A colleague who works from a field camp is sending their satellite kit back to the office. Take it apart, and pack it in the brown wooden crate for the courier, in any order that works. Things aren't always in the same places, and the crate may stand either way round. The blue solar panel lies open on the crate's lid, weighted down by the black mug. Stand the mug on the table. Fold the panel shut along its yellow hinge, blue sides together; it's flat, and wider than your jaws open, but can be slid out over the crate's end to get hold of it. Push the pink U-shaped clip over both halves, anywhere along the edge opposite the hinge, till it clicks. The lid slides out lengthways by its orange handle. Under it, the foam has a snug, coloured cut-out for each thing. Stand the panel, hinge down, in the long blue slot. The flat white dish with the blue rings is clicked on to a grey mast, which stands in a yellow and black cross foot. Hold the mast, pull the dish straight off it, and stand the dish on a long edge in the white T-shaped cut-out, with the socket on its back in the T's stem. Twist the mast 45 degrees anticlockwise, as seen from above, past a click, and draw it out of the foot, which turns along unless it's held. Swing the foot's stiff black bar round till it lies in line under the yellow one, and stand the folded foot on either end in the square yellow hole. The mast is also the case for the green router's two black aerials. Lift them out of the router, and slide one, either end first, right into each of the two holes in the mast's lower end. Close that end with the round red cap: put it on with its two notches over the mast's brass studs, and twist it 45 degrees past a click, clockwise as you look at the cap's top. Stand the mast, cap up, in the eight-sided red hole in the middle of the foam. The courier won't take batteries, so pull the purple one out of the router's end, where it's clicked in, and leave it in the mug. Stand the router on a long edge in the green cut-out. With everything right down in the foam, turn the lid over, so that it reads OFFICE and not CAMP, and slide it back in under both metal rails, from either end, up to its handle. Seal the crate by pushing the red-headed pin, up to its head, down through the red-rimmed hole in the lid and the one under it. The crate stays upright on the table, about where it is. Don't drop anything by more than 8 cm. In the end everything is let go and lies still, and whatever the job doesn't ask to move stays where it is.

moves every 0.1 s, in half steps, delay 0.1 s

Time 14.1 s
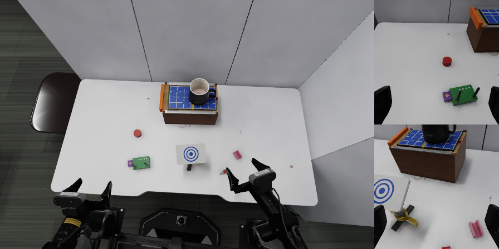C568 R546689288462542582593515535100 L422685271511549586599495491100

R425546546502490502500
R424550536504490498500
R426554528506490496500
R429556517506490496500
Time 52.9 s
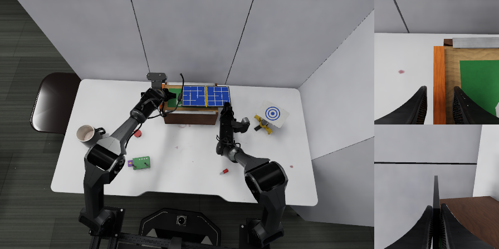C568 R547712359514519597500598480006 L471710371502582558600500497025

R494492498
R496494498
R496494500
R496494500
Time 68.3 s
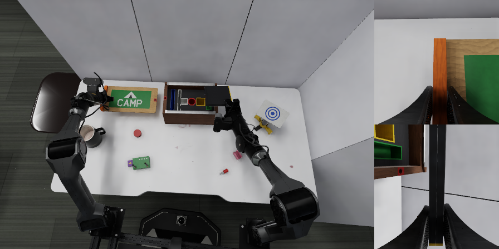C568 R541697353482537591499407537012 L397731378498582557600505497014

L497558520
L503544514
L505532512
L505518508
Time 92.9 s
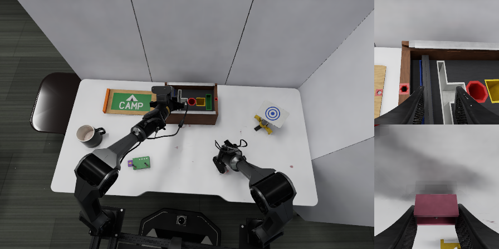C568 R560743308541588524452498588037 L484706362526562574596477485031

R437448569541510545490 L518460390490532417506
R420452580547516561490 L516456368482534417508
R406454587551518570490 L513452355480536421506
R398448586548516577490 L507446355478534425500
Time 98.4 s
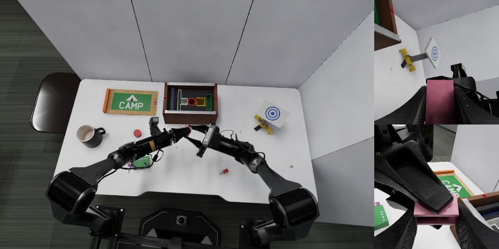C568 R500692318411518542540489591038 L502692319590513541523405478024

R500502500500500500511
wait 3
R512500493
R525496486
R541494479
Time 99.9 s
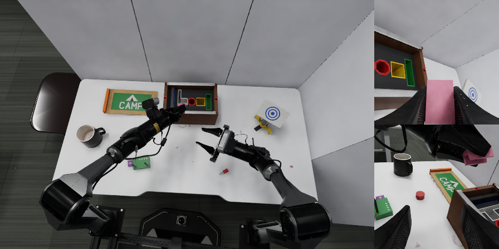C568 R511689313411518543541488590049 L495682343564534569564427477024

R502502496 L502522580506482554490
R502502496 L511542573500490558490
L516566575495492565490
L514586581496494577490
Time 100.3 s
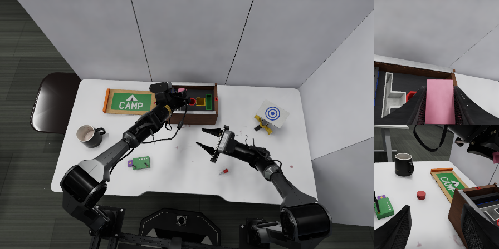C568 R512690313411518542541489591049 L497686361539551577589458483024

L491598563492492581490
L470598550490490583490
L449576536492486575490
L440558527493484567490
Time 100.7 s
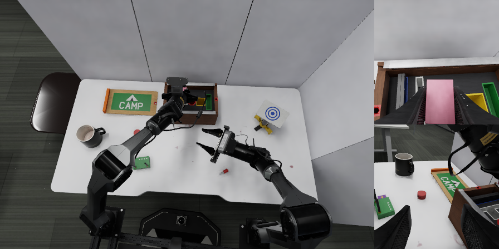C568 R512690312411518542541489591049 L495701369513566574599495487024

L439540517498482552490
L445530512499484542490
L465532509502488524490
L481538507503494512490
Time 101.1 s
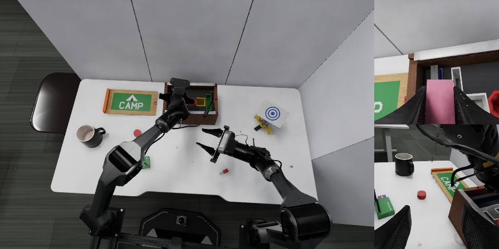C568 R512690312411518542541489591049 L486710371487569572597523495024

L492526505504496504490
L498514504
L500504506
L502498506
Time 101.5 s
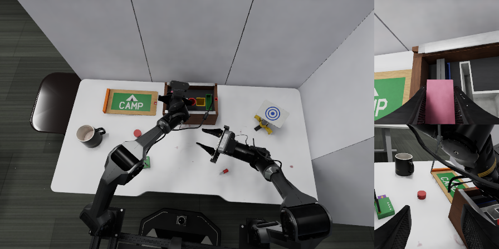C568 R512690312411518542541489591049 L484714371483568571596527497024

L502498504
L502500504
L502500504
hold
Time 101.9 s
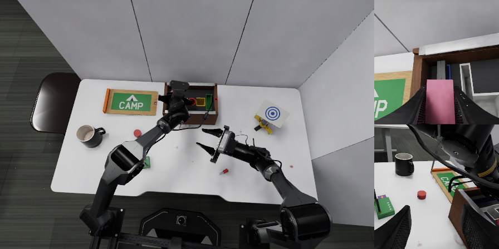C568 R512690312411518542541489591049 L484713372483567572596527497024

hold
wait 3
L500504500
L500510498498500500490
L500514498
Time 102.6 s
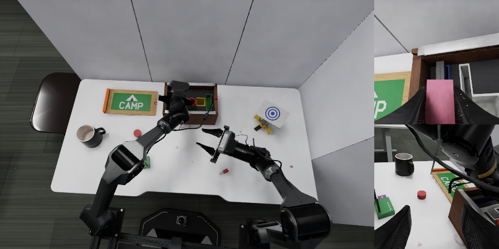C568 R512690312411518542541489591049 L484714372483567573596527497024

L500518498
L500520496
L500520496
L500520498
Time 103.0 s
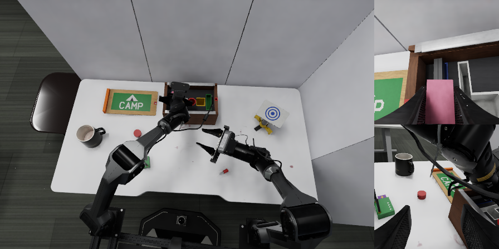C568 R512690312411518542541489591049 L484716371484567572596527497024

L500520498
L500520498500502502490
L500520498
L500518498
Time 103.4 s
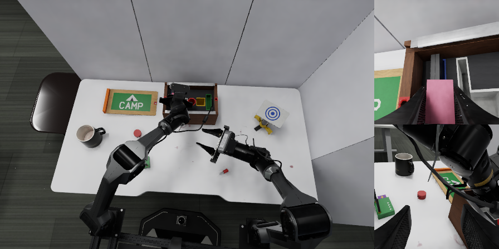C568 R512690312411518542541489591049 L485718371484567572596527497024

L494512498500500500490
L488506501500498498490
L482506499
L480506499498498496490
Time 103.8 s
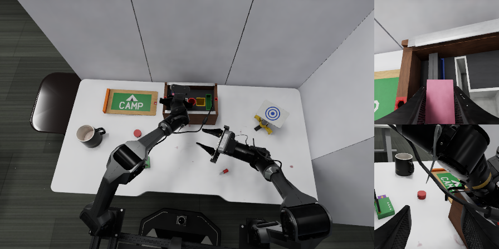C568 R512690312411518542541489591049 L485719371485566573596527496024

L478508500
L478508500498496494490
L476508500498496496490
L472512498497494488490
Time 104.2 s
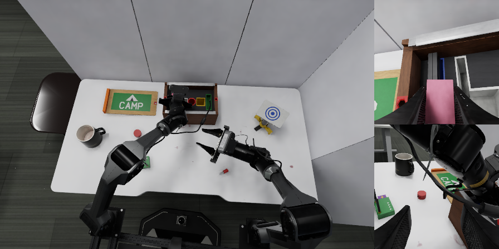C568 R512690312411518542541489591049 L484719371487566574597524495024

L468516498495494480490
L468518498494492478490
L472520498494494474490
L476522498492494471490
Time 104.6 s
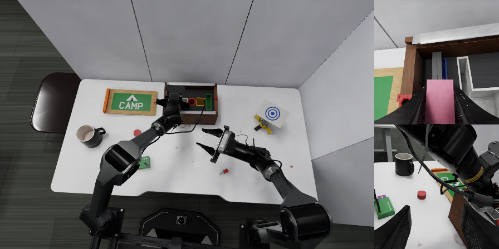C568 R512690312411518542541489591049 L483720371494567574599515495024

L484516499494494476490
L488518501497494486490
L488522501497494492490
L488524501
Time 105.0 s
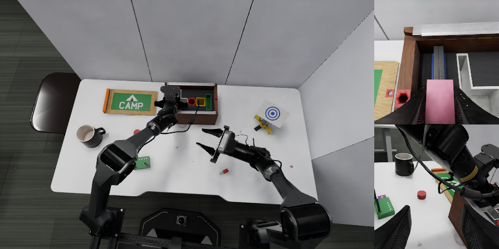C568 R512690312411518542541489591049 L483722371501569573600502496024

L490528501
L490532501498498498490
L494536500
L496542500
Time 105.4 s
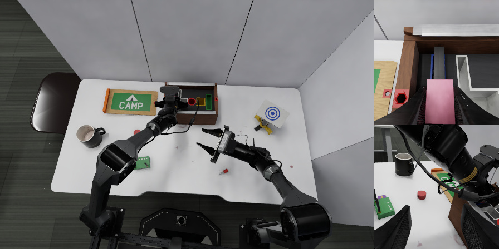C568 R512690312411518542541489591049 L483722371502567574600500497024

L496546500494502498490
L498548500494502498490
L500500500500500500490
hold
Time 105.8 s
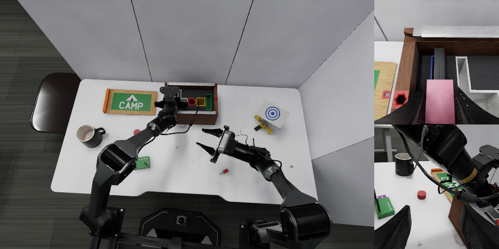C568 R512690312411518542541489591049 L483722371502567575600499498024

L498506500
L496506502
L496514500
L496522500
L496524500
L496530500
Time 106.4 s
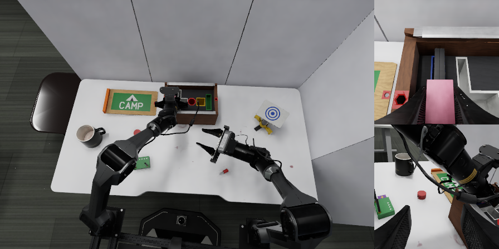C568 R512690312411518542541489591049 L483722371502566575600499498024

L496538500
L496546500
L498552498
L498558498494502500490
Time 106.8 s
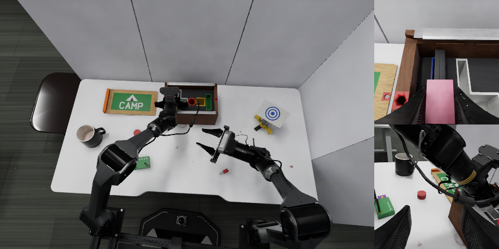C568 R512690312411518542541489591049 L483722372502564576600499499024

L500564498492502501490
L500570496490502501490
L500574496490502499490
L500580496490502499490
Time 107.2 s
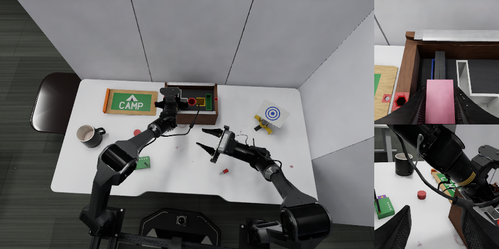C568 R512690312411518542541489591049 L483721372501563578600500499024

L500500500500500500490
L500500500
L500512500
L496510500
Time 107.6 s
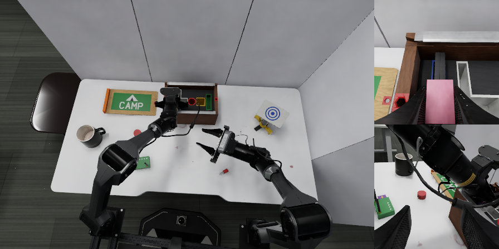C568 R512690312411518542541489591049 L483721372501562578600500499024

L496512500
L496512500
L496512500498500500514
L496510500498500500508
L498510500498500500505
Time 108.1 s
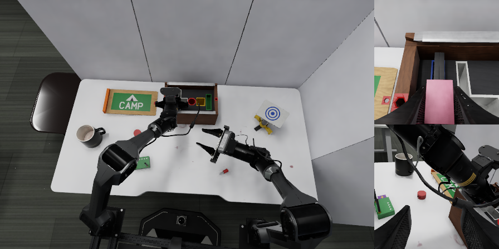C568 R512690312411518542541489591049 L484721372502562578600500498029

L492512499
L494510498
L494510498
L492496497494498500500
L492482495490498499500
L491466493490500499500
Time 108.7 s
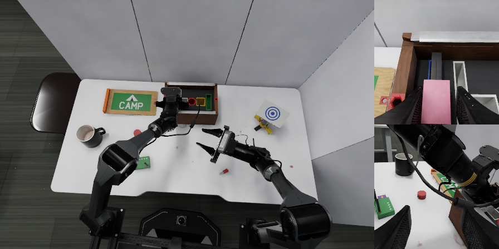C568 R512690312411518542541489591049 L484721372502564577600499498032

L493450492492500499500
L494452494
L492458501
L494466502
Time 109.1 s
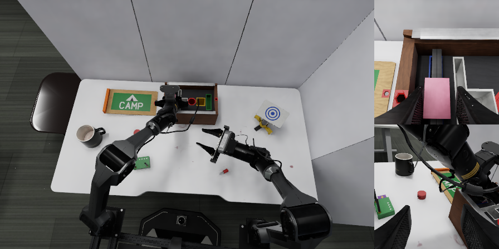C568 R512690312411518542541489591049 L484720371503569573600498497032

L494470502
L494470502
L492472503
L494476502
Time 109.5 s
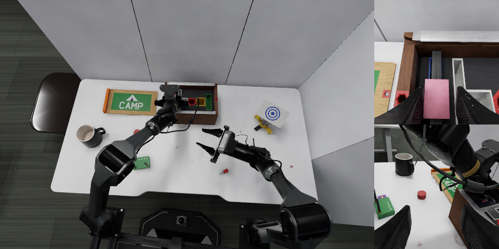C568 R512690312411518542541489591049 L484718371504568573600498497032

L496484502
L498492502
hold
hold
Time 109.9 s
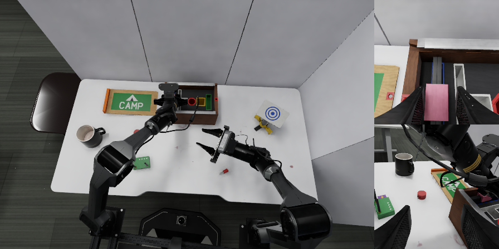C568 R512690312411518542541489591049 L483716371503567574600498498032

hold
L498500500492500503489
L496498502486498503489
L494500500478500504484
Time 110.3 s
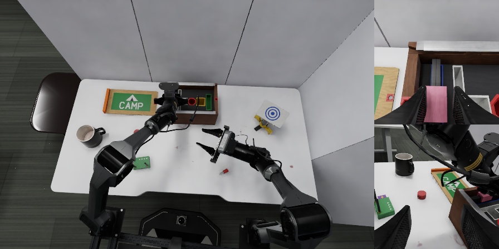C568 R512690312411518542541489591049 L483714372503568574600498498024

L492512499472500504489
L494520496466502505484
L498522494464504503489
L499522492474504502500
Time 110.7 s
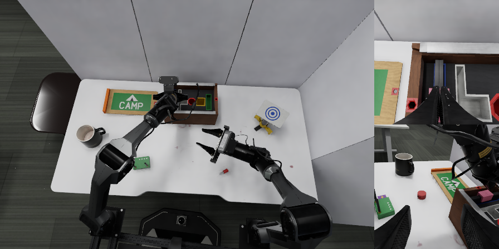C568 R512690312411518542541489591049 L482712372501577564600500498000

L499520492484502501500
L502520496492500501500
L502518498
L502516498
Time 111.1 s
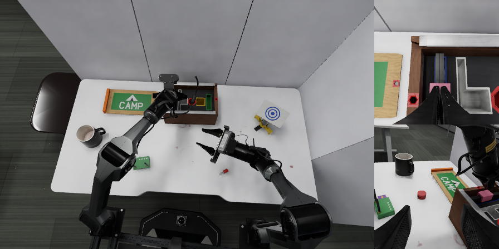C568 R512690312411518542541489591049 L482713371501582557600500498000

L502516500
L502514500
L500508500
hold
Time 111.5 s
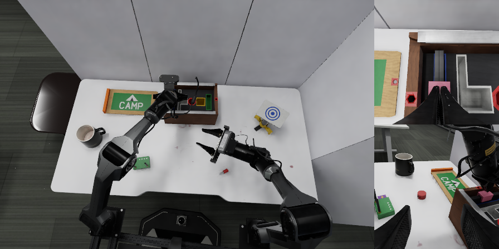C568 R512690312411518542541489591049 L482715371501583556600500497000

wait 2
L500506500
L500516498
L500518498
L500520498
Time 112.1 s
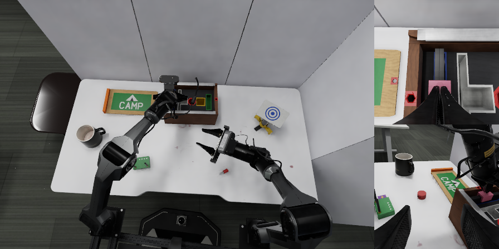C568 R512690312411518542541489591049 L482716371501583556600500497000

L500520502
L500524502
L500526502
L498532500
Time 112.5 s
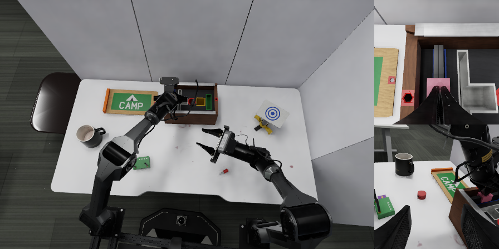C568 R512690312411518542541489591049 L483718371502583556600500497000

L498528500
L498536496
L496542494
L496548494
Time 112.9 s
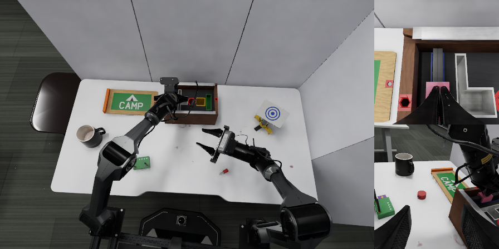C568 R512690312411518542541489591049 L483718372503581559600498497000

L495552492494500502500
L493558492492498503500
L493562490492498505500
L491566489490498505500
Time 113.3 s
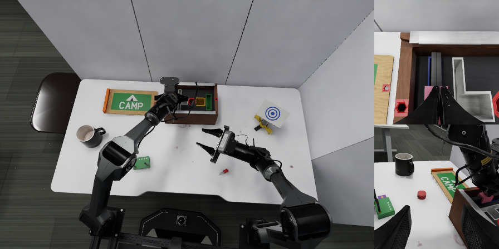C568 R512690312411518542541489591049 L484718373505580560600497496000

L491566487490498505500
L491566485488498507500
L489566483486498507500
L489566483486498507500
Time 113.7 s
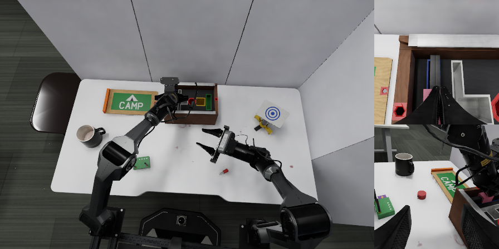C568 R512690312411518542541489591049 L484718374506578562600496496000

L489564483486498507500
L489564483486498507500
L489566483486498507500
L489564483486498507500
R539494535493528509500 L491552485488498507500
R575490569485554517500 L493540486490498507500
R613490590480574522500 L493528488492498505500
R634494596476580526500 L495516490494500504500
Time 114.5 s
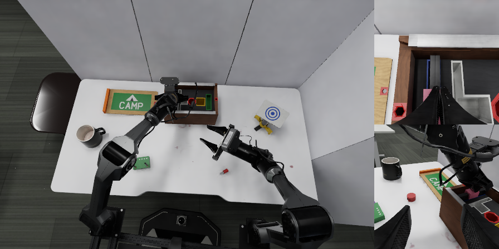C568 R518688318418515555555495583049 L484718374506578562600496496000

R647500587474582528500 L497502492494500504500
R654504577474580530500 L499488492496500504500
R661508562474580532500 L501470492498500502514
R666512552474580534500 L504454494502500500508
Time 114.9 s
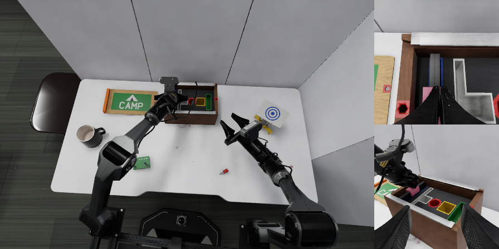C568 R542687332448514584585514551049 L483718373504580560600498497002

R669518536475578536500 L503432490502500500515
R670522525475576538500 L503414484502500498511
R667526512475574542500 L505432484502502498506
R665528502475574544500 L507460487
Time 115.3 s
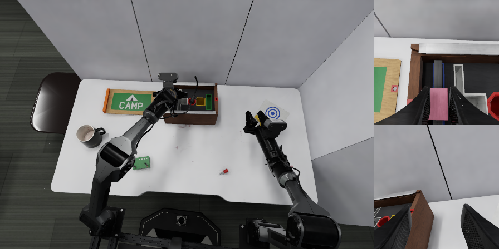C568 R569690339485519597593536507049 L482709372503580560600498498019

R658528492477572548500 L509484491
R651530487480570550500 L509492491
R639538478482566551500 L509492491
R626546475482564555500 L510492493
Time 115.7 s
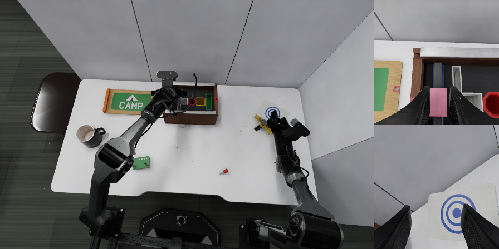C568 R596695337519532593575557465049 L483706372504579561600497497019

R610558472480560560500 L508492493
R596568471479558564500 L506494496
R576576472479552570500 L502496498
R558580474481546572500
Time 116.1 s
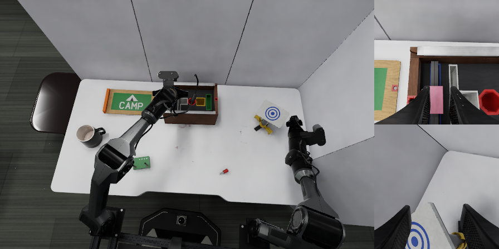C568 R615703332537549579535571439049 L484706371505579561600497496019

R535584479482540576500
R519584485484536579500
R497584492486530583500
R482580499490524585500
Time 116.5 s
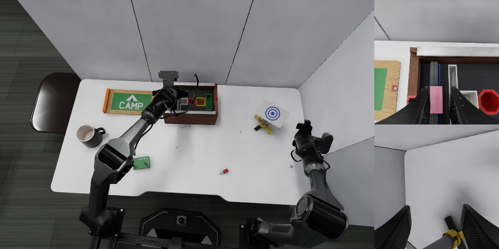C568 R623715328530570565489570429049 L484705371505579561600497496019

R464572507494516585500
R455566513496510587500
R445554518503506588500
R438544523507504590500
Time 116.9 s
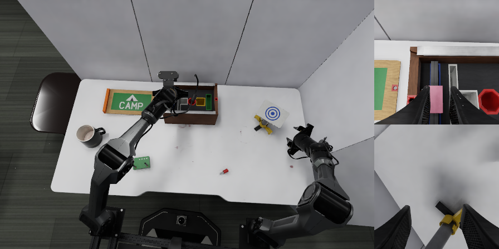C568 R619727328502580560450553431049 L484706371505579561600497496019

R436528525513502589500
R436516527517500589500
R442502528522500585500
R448492530526502580500
